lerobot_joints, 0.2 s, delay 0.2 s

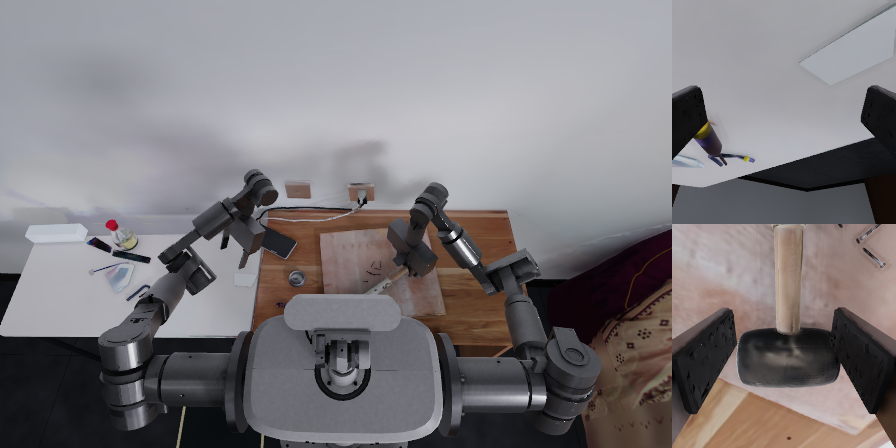R joints 154 -81 -129 -89 54 130 -71, 414 -196 88, 0 -1 -100, 81 59 0, 55. L joints -135 -83 145 -81 -46 132 -11, 452 371 77, -36 35 -87, -70 -71 0, 93. Camera -123 -4 1251, 51 3 -86, 2 -100 -2
{"right_j1.pos": 153.7, "right_j2.pos": -81.4, "right_j3.pos": -129.3, "right_j4.pos": -88.9, "right_j5.pos": 53.5, "right_j6.pos": 130.2, "right_j7.pos": -71.3, "right_grip.pos": 59, "left_j1.pos": -135.2, "left_j2.pos": -82.9, "left_j3.pos": 145.1, "left_j4.pos": -80.6, "left_j5.pos": -45.8, "left_j6.pos": 132.1, "left_j7.pos": -11.0, "left_grip.pos": 99}

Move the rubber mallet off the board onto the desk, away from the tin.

{"right_j1.pos": 149.5, "right_j2.pos": -81.9, "right_j3.pos": -131.5, "right_j4.pos": -87.1, "right_j5.pos": 49.0, "right_j6.pos": 125.1, "right_j7.pos": -74.2, "right_grip.pos": 57, "left_j1.pos": -135.2, "left_j2.pos": -82.6, "left_j3.pos": 145.2, "left_j4.pos": -80.5, "left_j5.pos": -45.7, "left_j6.pos": 132.1, "left_j7.pos": -10.6, "left_grip.pos": 100}
